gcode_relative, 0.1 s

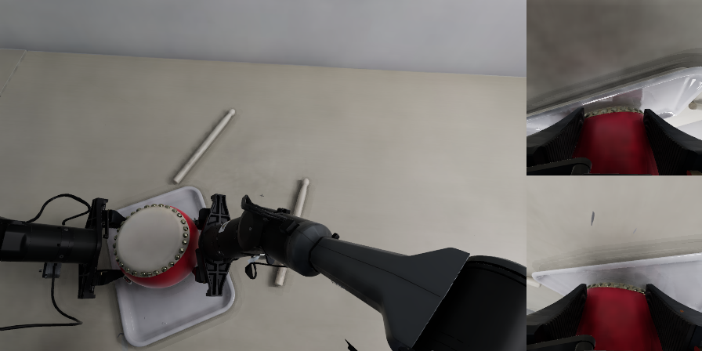R 236 106 34, 8 56 -83, -98 -8 -16, 68. L 224 235 26, 20 -62 -76, 98 11 17, 70. Camera 82 -23 619, 47 4 -88, 9 -100 0

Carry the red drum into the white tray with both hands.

T1 G91 G1 X0.0 Y-0.1 Z-1.2 A0.0 B0.0 C0.0 S67.6
T2 G91 G1 X0.0 Y0.4 Z-0.3 A-0.2 B0.0 C0.1 S69.1
